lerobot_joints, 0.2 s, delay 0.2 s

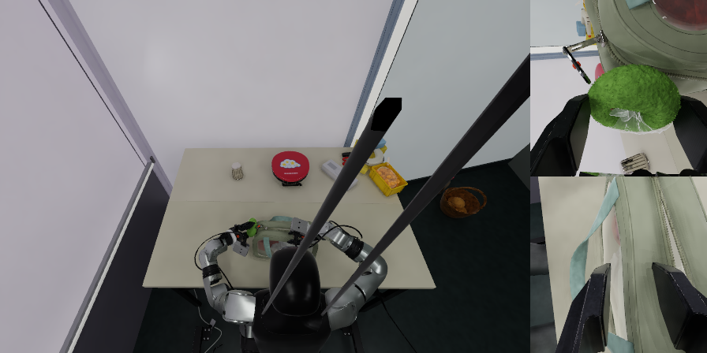R joints -66 -62 39 -22 59 55 36, 268 -20 180, 14 73 -66, 98 -18 1, 31. L joints -23 30 24 11 33 -68 -55, 311 137 160, 58 -74 -34, -22 25 -94, 58. Camera -115 50 1042, 62 4 -78, 4 -100 -2
{"right_j1.pos": -65.6, "right_j2.pos": -61.9, "right_j3.pos": 39.4, "right_j4.pos": -21.9, "right_j5.pos": 59.1, "right_j6.pos": 55.4, "right_j7.pos": 36.4, "right_grip.pos": 37, "left_j1.pos": -23.5, "left_j2.pos": 29.9, "left_j3.pos": 24.1, "left_j4.pos": 10.9, "left_j5.pos": 33.5, "left_j6.pos": -67.7, "left_j7.pos": -55.0, "left_grip.pos": 70}

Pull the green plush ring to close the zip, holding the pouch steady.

{"right_j1.pos": -75.6, "right_j2.pos": -56.0, "right_j3.pos": 36.9, "right_j4.pos": -12.9, "right_j5.pos": 62.7, "right_j6.pos": 59.8, "right_j7.pos": 38.4, "right_grip.pos": 74, "left_j1.pos": -41.7, "left_j2.pos": 45.0, "left_j3.pos": 5.5, "left_j4.pos": 28.0, "left_j5.pos": 16.1, "left_j6.pos": -74.6, "left_j7.pos": -63.2, "left_grip.pos": 63}
